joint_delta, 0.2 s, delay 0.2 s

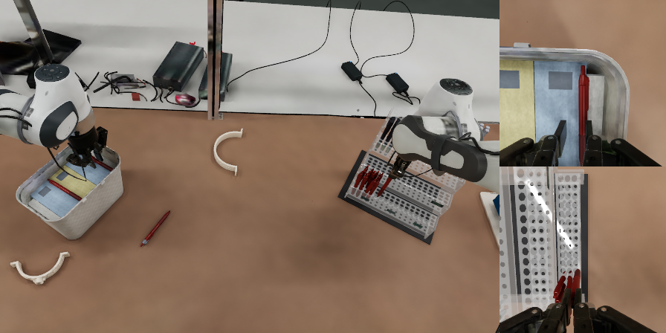R joints -6 13 5 -115 -2 127 122, 594 -528 204, -1 -1 -100, -86 51 0, 9. L joints -9 30 -9 -99 5 131 -77, 655 342 145, 5 -2 -100, 85 -52 6, 25. Camera -10 -6 1097, 57 -9 -82, -3 -100 9

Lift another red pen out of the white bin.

R502510500510498502506491 L501517500510499512503499
